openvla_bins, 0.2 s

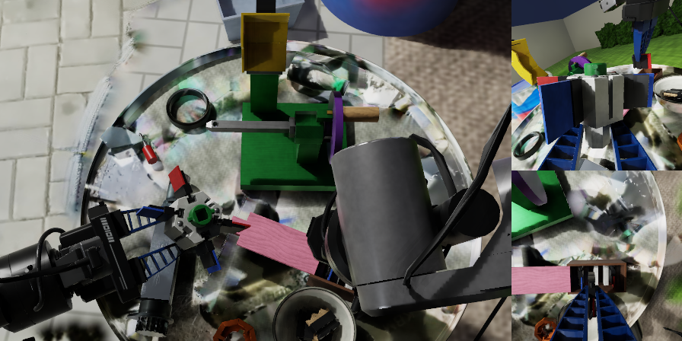R 123 104 696, 10 18 98, 93 35 -16, 9. L -92 71 714, 91 -34 25, 37 92 -12, 30. Camera 797, 0 -41 -91

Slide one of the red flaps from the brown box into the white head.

128 127 127 128 128 128 0 128 128 128 128 128 128 0
